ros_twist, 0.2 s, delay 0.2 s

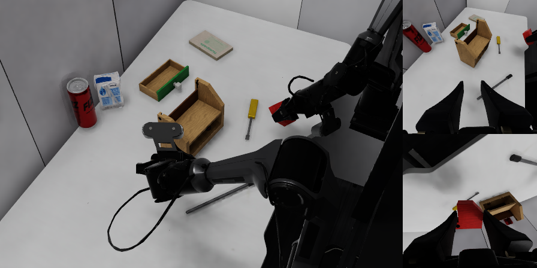R 184 -98 109, 57 -1 -82, 36 90 24, 49. L 335 194 162, 30 -64 -71, -90 -43 0, 35. Camera -14 731 1023, 30 -57 -77, -89 -46 0

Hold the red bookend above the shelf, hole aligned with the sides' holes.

right_twist: {linear: {x: 0.003, y: 0.019, z: 0.027}, angular: {x: -0.17, y: -0.22, z: 0.44}}
right_gripper: {position: 0.038}
left_twist: {linear: {x: -0.068, y: -0.106, z: 0.033}, angular: {x: -0.12, y: 0.30, z: 0.05}}
left_gripper: {position: 0.036}
